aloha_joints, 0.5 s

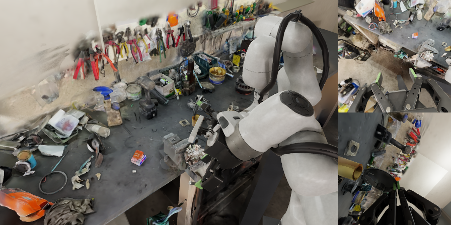R joints 23 20 20 -157 -105 79 50, 438 -253 176, 82 -56 10, 27 53 81, 6. L joints 4 -63 7 -161 0 126 11, 346 356 397, 48 -2 -88, -2 -100 2, 87. Camera 324 808 997, 20 -74 -64, -96 -27 1
[0.078, -1.107, 0.115, -2.803, 0.002, 2.194, 0.196, 1.00, 0.396, 0.354, 0.347, -2.747, -1.833, 1.379, 0.878, 0.07]

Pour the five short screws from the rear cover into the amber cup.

[0.078, -1.107, 0.115, -2.803, 0.002, 2.194, 0.196, 1.00, 0.327, 0.222, 0.337, -2.721, -1.873, 1.643, 0.503, 0.00]
